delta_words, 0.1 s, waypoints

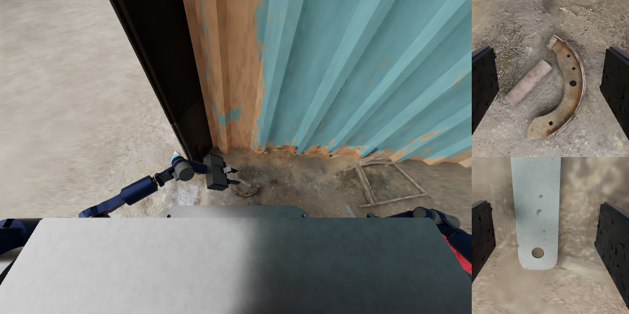R 658 892 130, 0 100 0, 98 0 20, 55. L -1 730 343, 69 71 15, 21 0 -98, 57. Base. Camera 919, 0 85 53, 100 0 0

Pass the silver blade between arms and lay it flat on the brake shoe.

R left 1 down 2 tipaway 0 close 1 L right 1 tipaway 0 close 1 B500500500
